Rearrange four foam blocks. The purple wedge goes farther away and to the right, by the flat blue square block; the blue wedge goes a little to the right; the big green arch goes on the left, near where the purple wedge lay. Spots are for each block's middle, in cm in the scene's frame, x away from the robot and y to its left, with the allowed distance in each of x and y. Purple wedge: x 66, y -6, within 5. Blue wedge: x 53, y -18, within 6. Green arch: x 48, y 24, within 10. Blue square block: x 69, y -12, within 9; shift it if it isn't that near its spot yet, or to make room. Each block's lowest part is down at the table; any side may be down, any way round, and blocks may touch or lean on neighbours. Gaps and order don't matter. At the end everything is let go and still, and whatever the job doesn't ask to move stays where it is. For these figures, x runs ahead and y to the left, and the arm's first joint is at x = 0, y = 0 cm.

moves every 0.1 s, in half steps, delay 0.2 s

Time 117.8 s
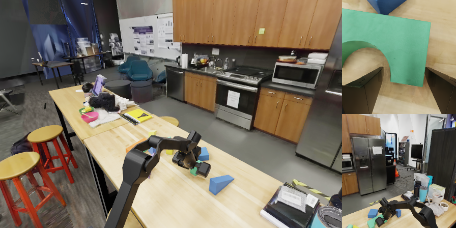C525 R524662425526590535581499441058

R502498501501500498495
R498500499500500500495
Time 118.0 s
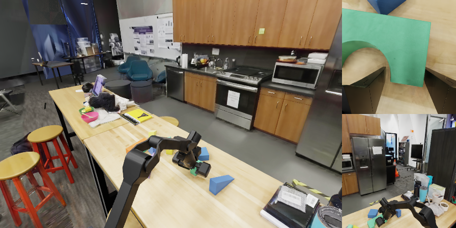C525 R524662425526590535581499441051

R500500500500500500495
R500500500500500500495
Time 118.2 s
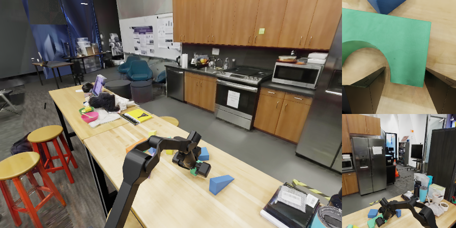C525 R524662425526590535581499441042

R499500502500500500495
R500500500500500500495
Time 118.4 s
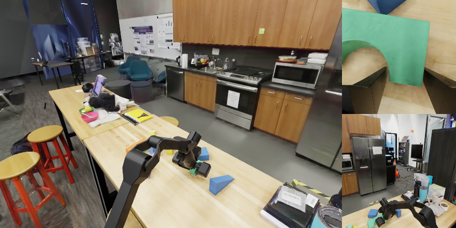C525 R524662425526590535581499441039

R500500500500498500495
R500498500500500500495
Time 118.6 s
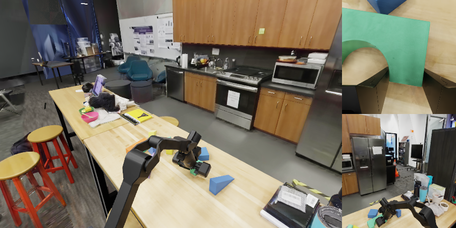C525 R524662425526590535581499441040

R500500500500500500495
R500500500500500500495
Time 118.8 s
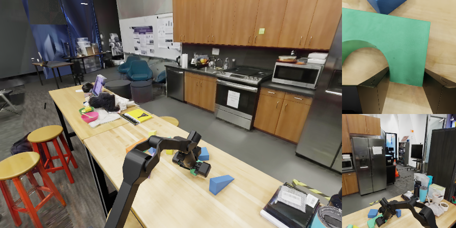C525 R524662425526590535581499441039

R500500500500500500495
R497476497500500500508
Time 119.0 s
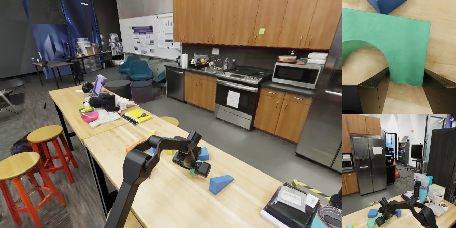C525 R524662425526590535581499441038

R495456491
R464436473
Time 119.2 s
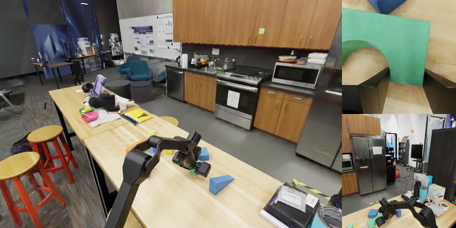C525 R524662425526590535581499441038

R431432457500498500500
R415432450
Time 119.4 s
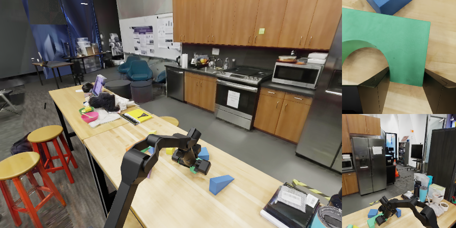C525 R522655423526590535581500441038

R417430449
R419430450500498500500
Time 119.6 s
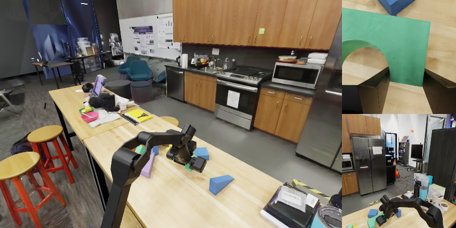C525 R513647418525590535582500443038

R417430449
R417432449499496502500
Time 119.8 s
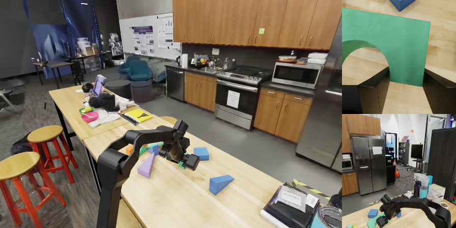C525 R506640413526590535582499443038

R418430447
R452458469
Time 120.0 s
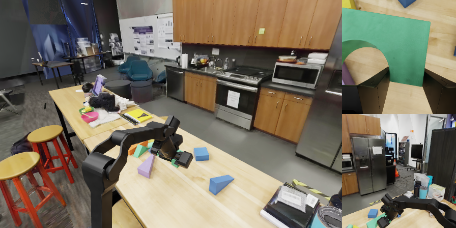C525 R497632409525590536583500444038

R485486489
hold
